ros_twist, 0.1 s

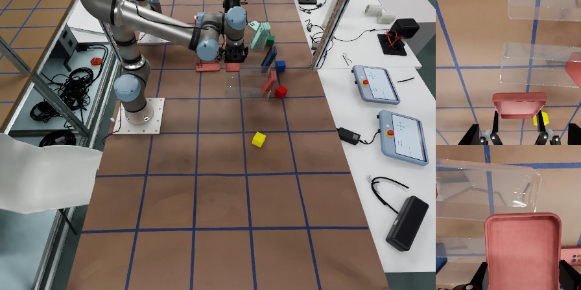R 501 -181 209, -1 34 -94, -100 -1 0, 72. L 499 -89 286, 0 -58 -81, 100 0 0, 88. Camera 431 -1136 1006, -1 50 -87, 100 -1 -1

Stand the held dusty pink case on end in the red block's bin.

right_twist: {linear: {x: 0.000, y: 0.000, z: 0.000}, angular: {x: 0.00, y: 0.00, z: 0.00}}
right_gripper: {position: 0.050}
left_twist: {linear: {x: -0.001, y: -0.063, z: -0.104}, angular: {x: 0.00, y: 0.00, z: 0.00}}
left_gripper: {position: 0.088}
